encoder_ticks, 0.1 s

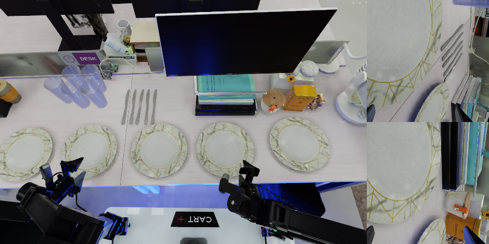R joints 70 48 27 -38 54 -32, 192 -181 115, 86 2 -51, 51 -8 85, 75. L joints 68 78 43 -50 57 -7, 212 447 105, 80 -26 -55, 52 -17 84, 75. Camera 7 11 927, 43 4 -90, 0 -100 -4
2848,2589,2354,1615,2659,1686,75,2820,2930,2538,1482,2693,1972,75

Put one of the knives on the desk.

2789,2633,2399,1577,2597,1769,66,2700,2931,2563,1512,2623,1903,66
